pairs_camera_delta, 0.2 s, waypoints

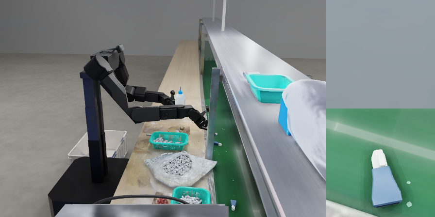R 277 120 1820, 67 63 39, 21 34 -91, 46. L 121 -8 2125, 59 33 -73, -80 20 -56, 57. Camera 788, 0 -94 -34

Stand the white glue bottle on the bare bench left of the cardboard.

R: position x=+0 y=+0 z=+1 rotation rx=-0.1 ry=+0.0 rz=+0.5 grip=+1 | L: position x=-1 y=+1 z=+2 rotation rx=+0.4 ry=-0.1 rz=+0.4 grip=-41
